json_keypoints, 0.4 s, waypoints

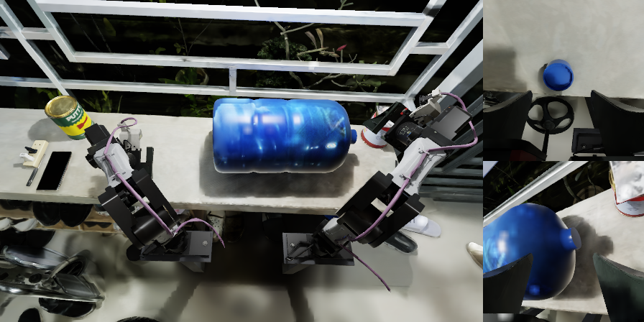R 319 -394 236, 85 13 -51, -18 -84 -51, 87. L 209 383 92, 40 2 -92, 4 -100 0, 87. Camera -163 34 870, 49 0 -87, 2 -100 2
{"right": {"points": [216.7, -408.8, 297.2, 328.5, -348.5, 263.7, 309.5, -438.6, 209.1]}, "left": {"points": [161.3, 381.4, 201.8, 210.9, 329.8, 91.6, 207.1, 436.8, 91.8]}}

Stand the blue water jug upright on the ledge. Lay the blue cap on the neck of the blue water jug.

{"right": {"points": [213.3, -422.3, 256.2, 333.7, -369.5, 256.5, 316.4, -438.3, 176.3]}, "left": {"points": [154.5, 393.0, 179.4, 203.2, 337.9, 70.5, 203.4, 444.9, 69.1]}}
